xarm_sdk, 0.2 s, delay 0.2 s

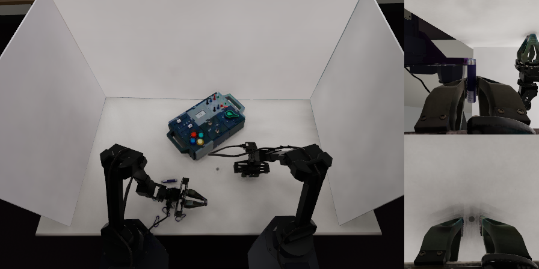R 285 -187 14, 0 12 -99, 1 99 12, 21. L 145 12 107, -17 -95 -26, 98 -17 -1, 12. Camera -127 5 1078, 51 0 -86, -3 -100 -2
right.set_servo_cartesian([285.2, -186.6, 13.5, 172.8, -0.1, 179.2])
right.set_gripper_position(270)
left.set_servo_cartesian([144.6, 12.3, 107.0, -176.8, 74.9, 83.0])
left.set_gripper_position(152)

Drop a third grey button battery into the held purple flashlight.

right.set_gripper_position(45)
left.set_servo_cartesian([144.4, 12.4, 107.1, -176.5, 74.9, 83.3])
left.set_gripper_position(0)
